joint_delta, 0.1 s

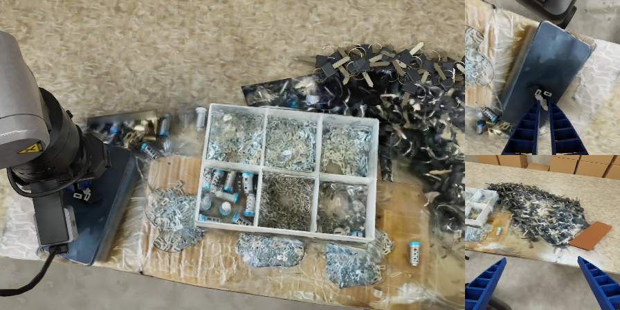R joints 60 -48 -70 -130 57 -59 43, 242 -412 188, 75 31 -59, 40 -91 3, 102. L joints -44 97 -42 -128 -84 -76 13, 262 290 41, -5 -9 -100, -52 85 -5, 12. Camera 146 59 875, 27 5 -96, 34 -94 5

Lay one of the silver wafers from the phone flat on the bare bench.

L504497496496493505499499
